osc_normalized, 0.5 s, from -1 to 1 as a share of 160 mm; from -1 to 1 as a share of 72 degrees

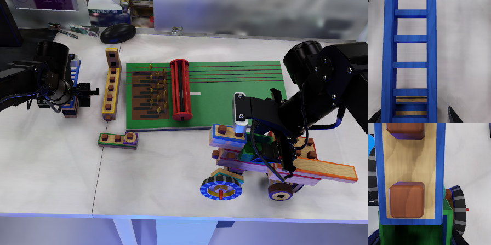R 318 -136 170, -5 41 -91, 100 0 -5, 52. L 506 307 25, 50 6 -87, 13 -99 1, 53. Camera -10 8 700, 57 0 -82, 7 -100 5

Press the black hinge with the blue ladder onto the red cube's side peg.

[0.000, 0.000, 0.000, 0.000, 0.000, 0.000, 0.75, 0.001, 0.002, 0.003, -0.004, 0.006, 0.000, 1.00]
